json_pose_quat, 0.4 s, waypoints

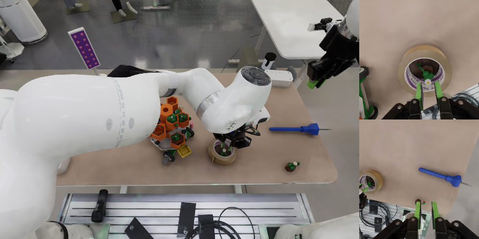R 419 -418 285, 0 2 -100, 23 -97 -2, 21. L 302 -161 86, 0 1 -100, -47 -88 -1, 24. Camera -10 -1 721, 56 2 -83, 0 -100 -2
{"right": {"position": [0.419, -0.418, 0.285], "rotation": [0.012, -0.993, -0.116, -0.002], "gripper": 0.021}, "left": {"position": [0.302, -0.161, 0.086], "rotation": [0.003, -0.970, 0.243, 0.002], "gripper": 0.024}}

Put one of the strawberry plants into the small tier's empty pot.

{"right": {"gripper": 0.022}, "left": {"position": [0.303, -0.162, 0.048], "rotation": [0.003, -0.970, 0.242, 0.002]}}
